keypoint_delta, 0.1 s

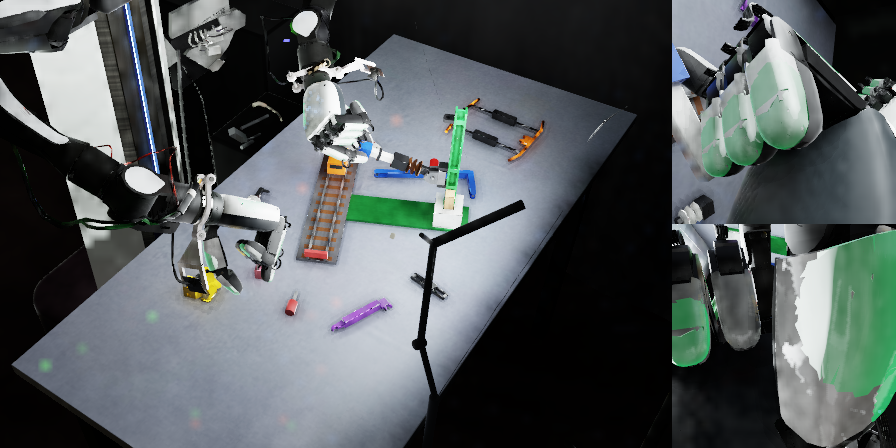R -131 909 805, 0 100 1, -90 0 -44, 33, tips 34 101 73, 35 44 78, 22 75 8, 38 73 -4, 53 71 -16. L 48 896 1104, 41 91 -6, -18 1 -98, 19, tips 28 -95 78, 26 -49 80, 19 -74 16, 36 -73 4, 52 -73 -7. Camera 1044, 0 70 71, 100 0 0

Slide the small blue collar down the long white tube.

R500500500504500502496500498t500500500i500500500 L503498495498502522491503485t500500500
